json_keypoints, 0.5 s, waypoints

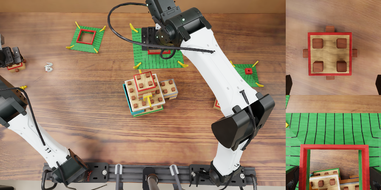R 413 -25 249, 47 14 -87, 10 -99 -10, 76. L 432 589 73, 35 11 -93, 34 -94 2, 94. Camera -7 14 837, 36 2 -93, 2 -100 -1
{"right": {"points": [356.7, -42.0, 354.1, 407.8, 22.2, 254.3, 417.7, -72.7, 244.4]}, "left": {"points": [390.2, 575.3, 184.4, 451.2, 534.8, 73.5, 412.3, 642.2, 71.8]}}

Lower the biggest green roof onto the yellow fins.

{"right": {"points": [293.9, -22.5, 377.6, 335.3, 27.3, 272.9, 346.4, -26.3, 266.3]}, "left": {"points": [391.0, 574.9, 184.8, 450.6, 533.9, 73.1, 411.9, 642.0, 71.8]}}
